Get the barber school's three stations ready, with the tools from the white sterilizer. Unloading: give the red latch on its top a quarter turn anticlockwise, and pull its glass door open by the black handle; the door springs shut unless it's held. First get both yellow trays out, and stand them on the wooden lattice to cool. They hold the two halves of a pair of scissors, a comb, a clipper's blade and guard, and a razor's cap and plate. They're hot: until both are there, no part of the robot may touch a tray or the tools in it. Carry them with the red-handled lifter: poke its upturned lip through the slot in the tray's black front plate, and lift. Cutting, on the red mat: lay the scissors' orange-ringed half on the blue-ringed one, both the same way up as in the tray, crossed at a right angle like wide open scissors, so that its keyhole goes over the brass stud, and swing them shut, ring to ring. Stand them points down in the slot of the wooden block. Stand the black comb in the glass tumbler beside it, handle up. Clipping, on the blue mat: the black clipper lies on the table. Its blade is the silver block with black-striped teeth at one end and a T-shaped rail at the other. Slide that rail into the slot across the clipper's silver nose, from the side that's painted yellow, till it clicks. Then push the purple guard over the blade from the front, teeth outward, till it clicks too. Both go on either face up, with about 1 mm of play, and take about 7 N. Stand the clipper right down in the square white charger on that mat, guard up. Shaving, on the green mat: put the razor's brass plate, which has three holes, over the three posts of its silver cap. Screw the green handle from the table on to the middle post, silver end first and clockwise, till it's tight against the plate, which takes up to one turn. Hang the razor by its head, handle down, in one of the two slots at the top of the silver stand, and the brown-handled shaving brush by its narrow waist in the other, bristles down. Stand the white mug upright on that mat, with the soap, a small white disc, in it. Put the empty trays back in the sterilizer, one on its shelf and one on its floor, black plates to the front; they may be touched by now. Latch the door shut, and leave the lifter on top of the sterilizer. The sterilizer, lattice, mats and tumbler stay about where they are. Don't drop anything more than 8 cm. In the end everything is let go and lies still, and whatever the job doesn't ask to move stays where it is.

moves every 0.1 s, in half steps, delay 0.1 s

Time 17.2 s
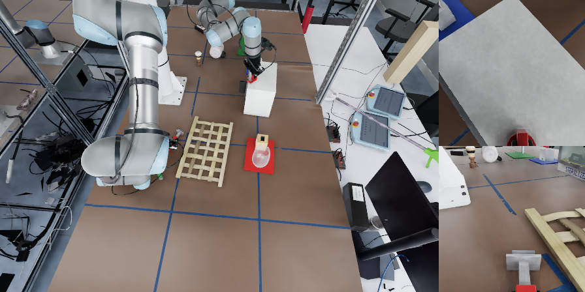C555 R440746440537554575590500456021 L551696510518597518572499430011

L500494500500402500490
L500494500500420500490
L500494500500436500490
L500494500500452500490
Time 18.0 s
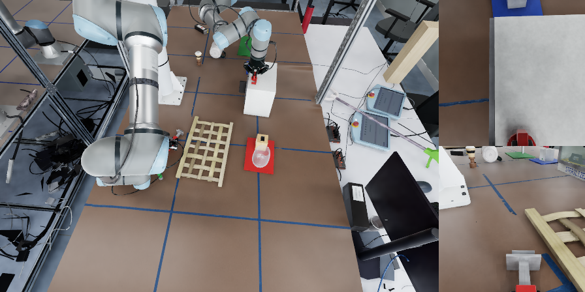C555 R440746440537554575590500456021 L551696510506597525598499481011

L500494500500492500490
L500494498
L500494498
L500494498
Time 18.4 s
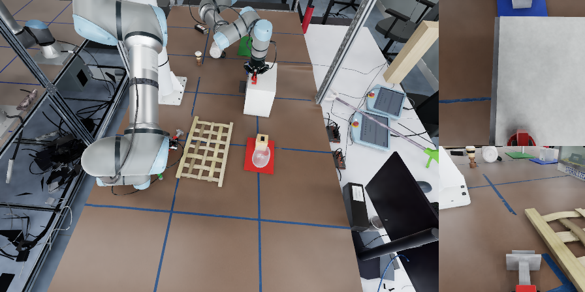C555 R440746440537554575590500456021 L551696510505597525599499484011

L500494498
L500494498
L500494498
L500494498
L500494498
L500494498
L500494498
L500494498
L500494498500500500520
L500494498500500500520
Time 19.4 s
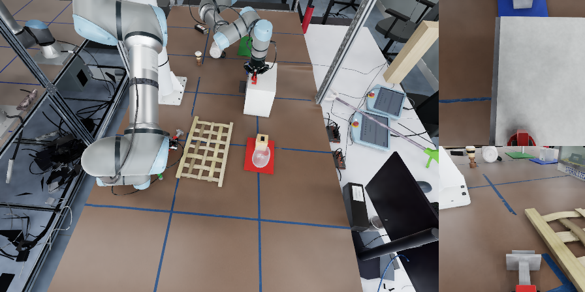C555 R440746440537554575590500456021 L551696510505597525599499484011

L500494498500500500520
L500494498500500500520
L501480494500500500510
L501466490
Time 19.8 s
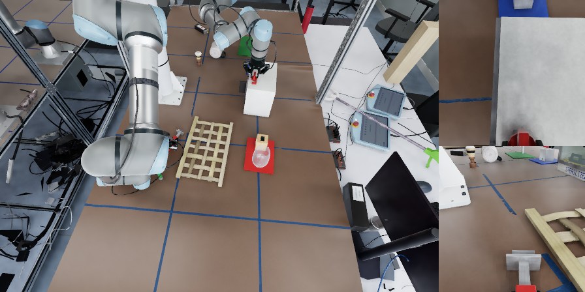C555 R440746440537554575590500456021 L550695510505597526599499485031

L496434484498504500500
L494408476498508500500
L482414480494532503500
L470428485490554503500
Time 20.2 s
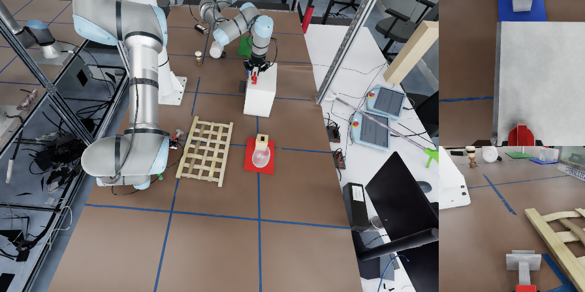C555 R440746440537554575590500456021 L550689508505597525599499483031

L455456494486586505500
L444478503484612505500
L431498509486632503500
L425504511486646499500
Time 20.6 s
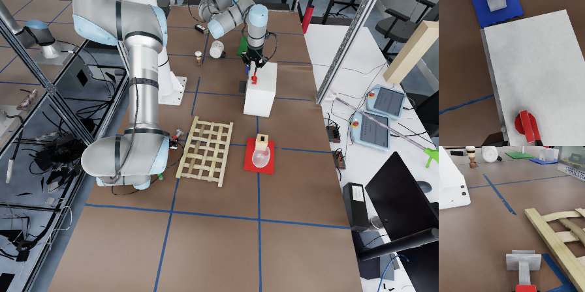C555 R440746440537554575590500456021 L546682507510598518589500454031

L421506512487652493500
L421508512491654489500
L427506511493642487500
L433506510496628484500
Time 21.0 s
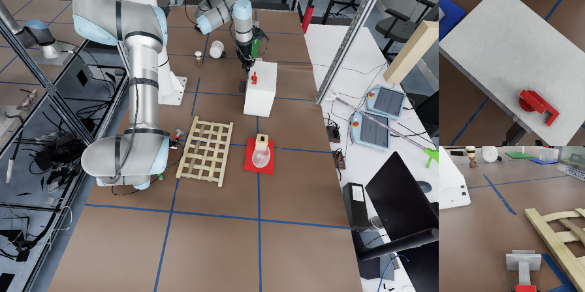C555 R440746440537554575590500456021 L536683508518598503545495411031

L445506509496602484500
L455504508499582486500
L467504507499560488500
L476504504499544492500
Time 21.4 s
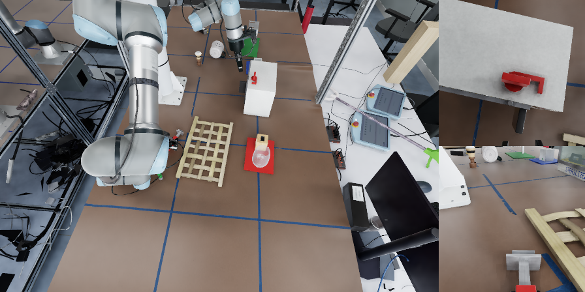C555 R440746440537554575590500456021 L530683509523597492500492400031

L484504504499530494500
L488502503500520496500
L492502503500512498500
L496502502500508498500
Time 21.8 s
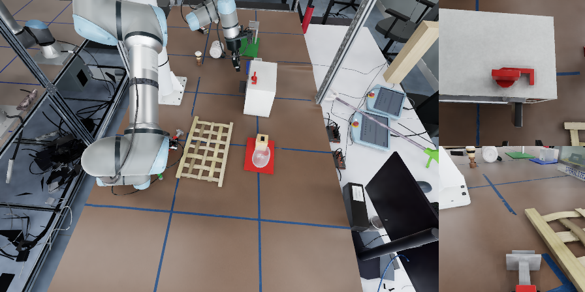C555 R440746440537554575590500456021 L527683509524596488484492402031

L496502502
hold
hold
hold
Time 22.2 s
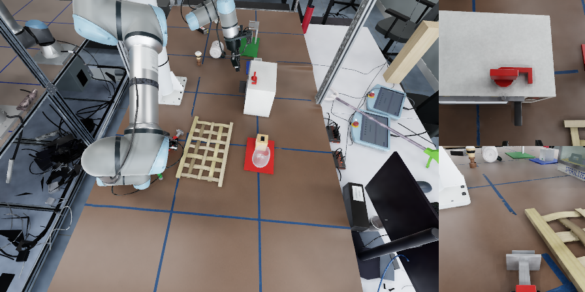C555 R440746440537554575590500456021 L527683509525596488483492402031

hold
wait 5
L508512497500500500506
L516522495500500502506
L531554489500500502506
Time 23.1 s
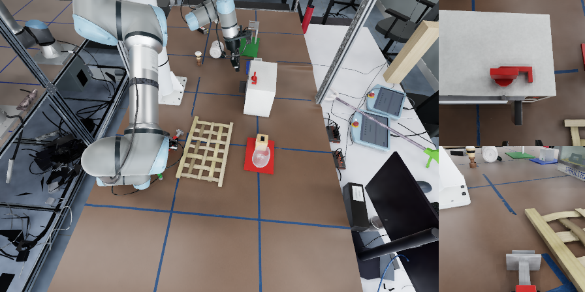C555 R440746440537554575590500456021 L527684509525596488482492402031

L545580484500500502506
L549592485
L545598486
L535586489
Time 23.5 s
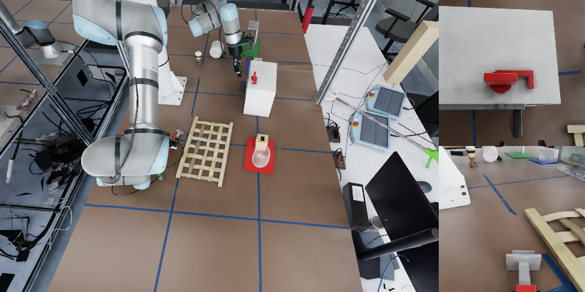C555 R440746440537554575590500456021 L531692507524596487482492402037

L527572491
L520554494
L514540497
L508530499
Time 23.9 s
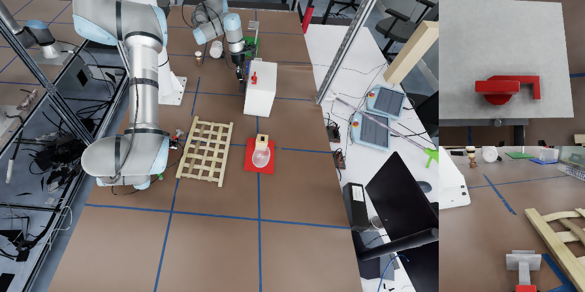C555 R440746440537554575590500456021 L535701506524596487482492402037

L506522499
L504516500
L502510500
L502506500
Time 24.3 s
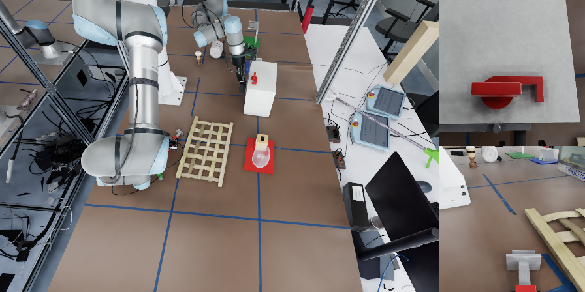C555 R440746440537554575590500456021 L535703506524596487482492402037

L502504500
hold
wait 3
L500502500502500500463
L500502500502500500463
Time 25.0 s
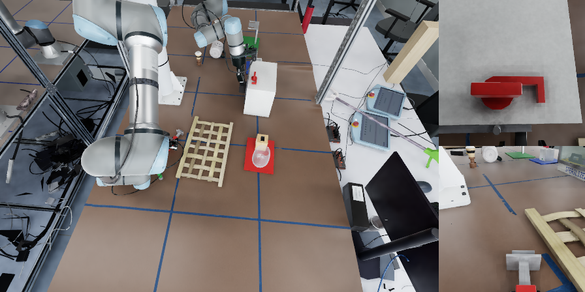C555 R440746440537554575590500456021 L535704506524596488482492402037

L500500500500500500463
hold
L500498498500500500477
L500498498500500500487
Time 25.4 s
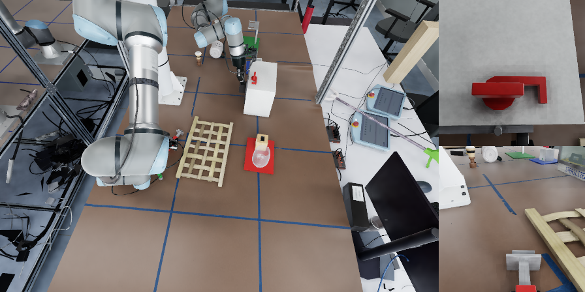C555 R440746440537554575590500456021 L535704506524596488482492402013

L500498498500500500487
L500498498500500500487
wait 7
L486498503500508500490
L473498507500516500490
L442498522500536500490
L413498536500554500490
L393498554500570500490
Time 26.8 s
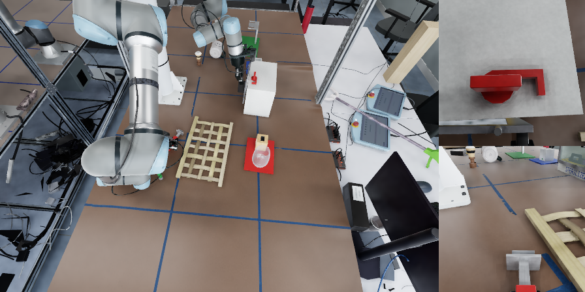C555 R440746440537554575590500456021 L531704508523596486474493404013

L380498570500580500490
L378498586500586500490
L381498600498588500490
L390498611498590500490
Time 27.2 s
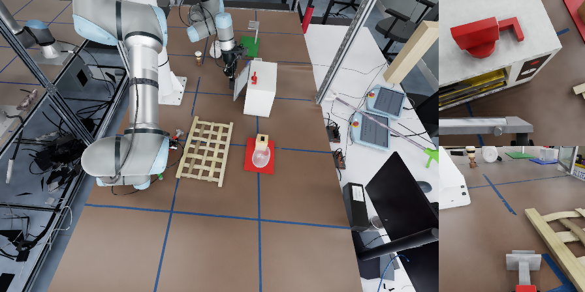C555 R440746440537554575590500456021 L519704515518596481448493415013

L399498620498590500490
L412498631500590498490
L423498638500590498490
L437498645500590498490
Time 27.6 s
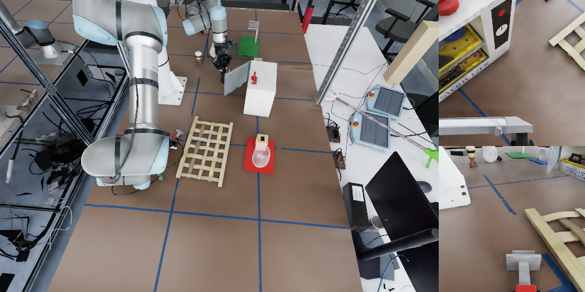C555 R440746440537554575590500456021 L507704529509596475420492440013

L450498649500590500490
L466498654500590500490
L481498657500590500490
L497498659500590500490
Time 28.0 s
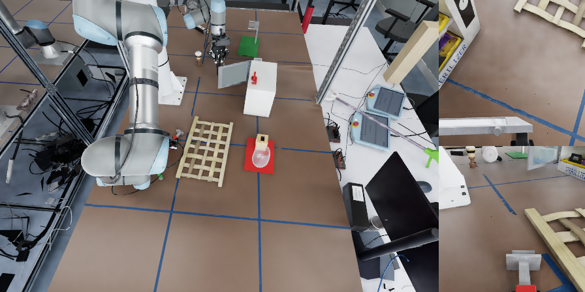C555 R440746440537554575590500456021 L501705546500596473404493474013

L511498658500590500490
L527498654500590500490
L540498651500588500490
L547498632500580498490
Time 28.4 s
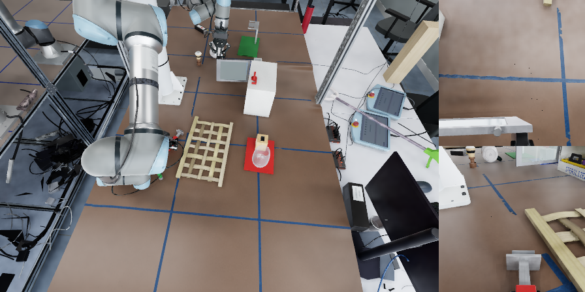C555 R440746440537554575590500456021 L501705565490596475401492511013

L551498616500570498490
L547498592500556500490
L541498570500546500490
L533498551500532500490
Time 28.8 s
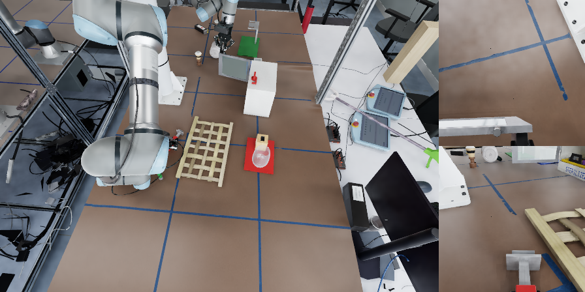C555 R440746440537554575590500456021 L507705580483596480410493543013

L524498536500524500490
L516498525500516500490
L514498519500512500490
L509498513500508500490
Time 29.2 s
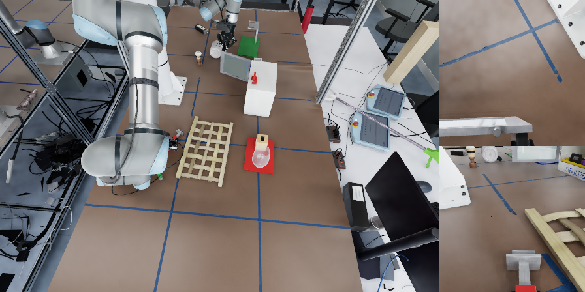C555 R440746440537554575590500456021 L510705584481596482414493551013

L507498509
L505498506
L502498504
hold
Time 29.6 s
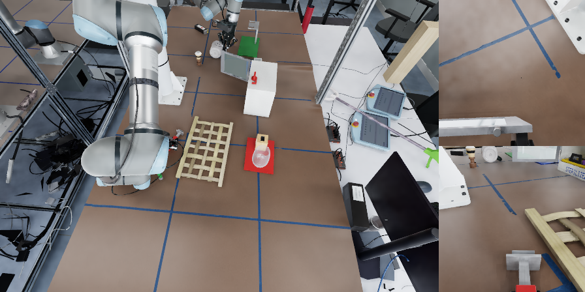C555 R440746440537554575590500456021 L511705585480596482416493553013

hold
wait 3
R500484500
R500470500
R508442517494508497490
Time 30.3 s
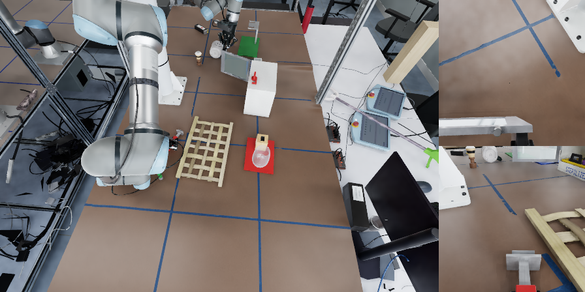C555 R440746440537554575590500456021 L511705585480596482416493553013

R515420533487516493490
R530414561475528488490
R542416582466540483490
R554422599462546481490
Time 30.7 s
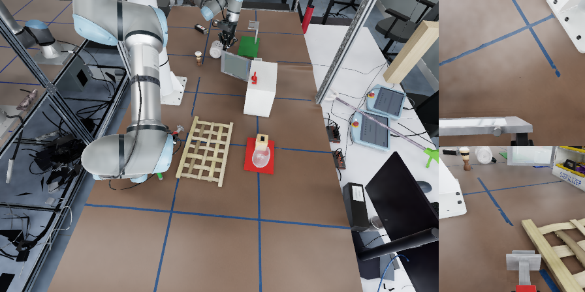C555 R443737445545558568586494449021 L511705585480596482416493553013

R563428609462550480490
R573432616466550479490
R584436619470552479490
R601438631478554478490
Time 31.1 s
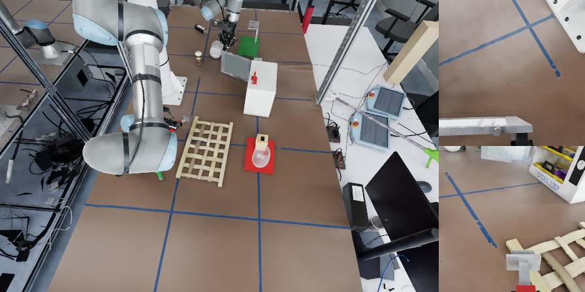C555 R450729458561563547573478435021 L511704585480596482416493553013

R614440638484554477490
R626442647492556481490
R637444654498556484490
R645446657507556487490
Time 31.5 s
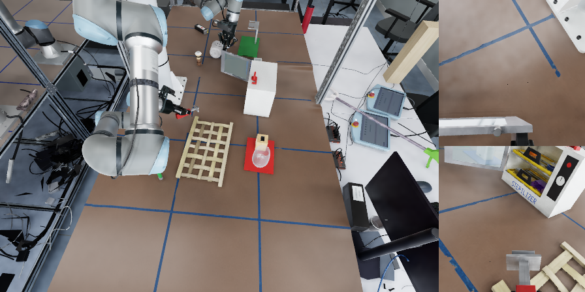C555 R461724473574561530557469424021 L511704585480596482416493553013

R652448660513556491490
R656454660520554496490
R660458660524552498490
R661464655528548501490
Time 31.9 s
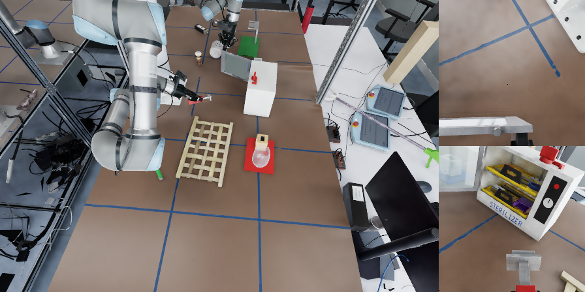C555 R479718492581557514536470412021 L511704585480596482416493553013

R665468655530546503490
R667472653533544507490
R669474653535544509490
R662478641533542509490
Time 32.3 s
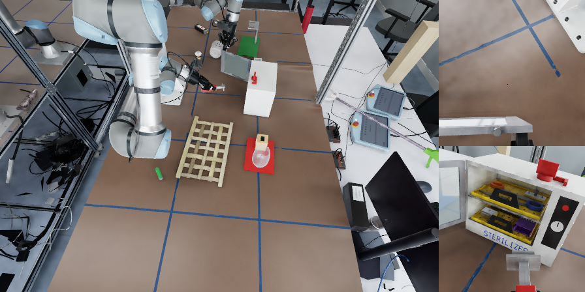C555 R498715511582556505518482403021 L511704585480596482416493553013

R657482632533540509490
R640492599525534506490
R623502573518530504490
R600510543512524503490
